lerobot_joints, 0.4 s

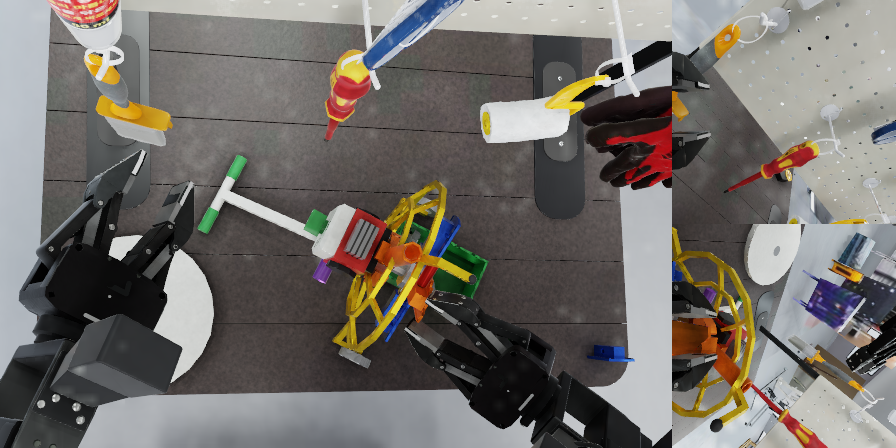R joints -16 -45 58 -105 0 2 1, 432 -15 184, 60 75 -27, 72 -36 59, 33. L joints 1 52 -12 -120 25 26 -5, 538 249 320, 88 -38 -28, -47 -78 -42, 36. Camera 446 212 856, 12 -19 -98, -1 -98 19
{"right_j1.pos": -15.7, "right_j2.pos": -45.0, "right_j3.pos": 57.9, "right_j4.pos": -105.3, "right_j5.pos": 0.2, "right_j6.pos": 2.2, "right_j7.pos": 1.3, "right_grip.pos": 31, "left_j1.pos": 1.3, "left_j2.pos": 51.7, "left_j3.pos": -11.5, "left_j4.pos": -119.7, "left_j5.pos": 24.5, "left_j6.pos": 25.5, "left_j7.pos": -4.7, "left_grip.pos": 34}

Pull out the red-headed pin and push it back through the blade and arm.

{"right_j1.pos": -12.7, "right_j2.pos": -41.7, "right_j3.pos": 64.3, "right_j4.pos": -100.6, "right_j5.pos": 30.4, "right_j6.pos": 4.3, "right_j7.pos": -14.6, "right_grip.pos": 30, "left_j1.pos": -9.5, "left_j2.pos": 62.2, "left_j3.pos": -26.9, "left_j4.pos": -129.7, "left_j5.pos": 7.0, "left_j6.pos": 34.0, "left_j7.pos": -15.1, "left_grip.pos": 26}
